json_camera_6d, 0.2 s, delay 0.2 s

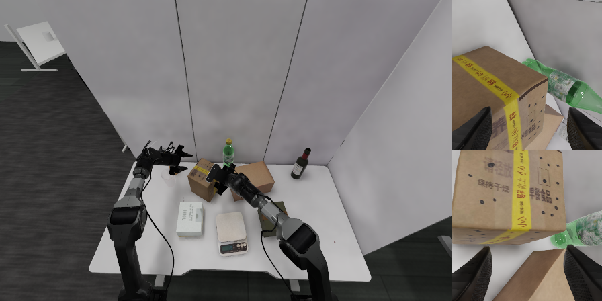R -26 124 903, -36 3 93, 45 -87 21, 59. L -189 54 949, 58 11 81, 35 -93 -12, 61. Camera 956, 1 -66 -75
{"right": {"position": [-0.026, 0.124, 0.903], "rotation": [-0.817, -0.496, -0.296, 0.452, -0.868, 0.206], "gripper": 0.059}, "left": {"position": [-0.189, 0.054, 0.949], "rotation": [-0.734, -0.353, 0.580, 0.351, -0.929, -0.121], "gripper": 0.061}}

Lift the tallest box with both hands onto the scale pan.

{"right": {"position": [-0.033, 0.151, 0.935], "rotation": [-0.808, -0.512, -0.292, 0.470, -0.859, 0.203], "gripper": 0.060}, "left": {"position": [-0.190, 0.086, 0.991], "rotation": [-0.724, -0.367, 0.584, 0.368, -0.922, -0.123], "gripper": 0.060}}
